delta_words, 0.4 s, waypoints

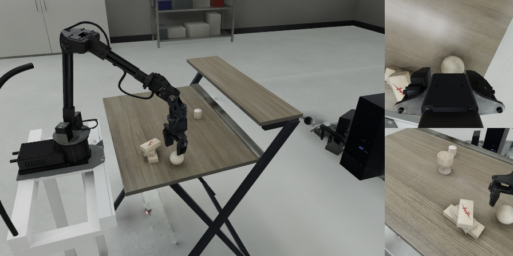R -51 494 748, -1 100 1, 62 1 -78, 55. Camera 554, 0 50 87, 100 0 0

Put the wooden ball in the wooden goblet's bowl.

R right 3 down 37 near 3 tipaway 0 open 1
